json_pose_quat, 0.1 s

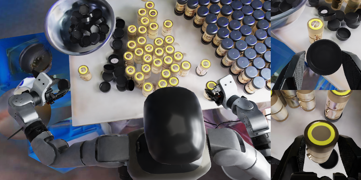R 217 -208 85, 67 35 -65, 44 -90 -3, 41. L 248 328 123, 56 -60 -57, -72 -69 2, 45. Camera -40 78 949, 29 -1 -96, -5 -100 -1
{"right": {"position": [0.217, -0.208, 0.085], "rotation": [0.105, -0.887, -0.200, -0.403], "gripper": 0.041}, "left": {"position": [0.248, 0.328, 0.123], "rotation": [0.191, 0.817, -0.344, 0.421], "gripper": 0.045}}

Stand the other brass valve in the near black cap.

{"right": {"position": [0.227, -0.214, 0.094], "rotation": [0.095, -0.888, -0.191, -0.407], "gripper": 0.022}, "left": {"rotation": [0.191, 0.818, -0.344, 0.420], "gripper": 0.033}}
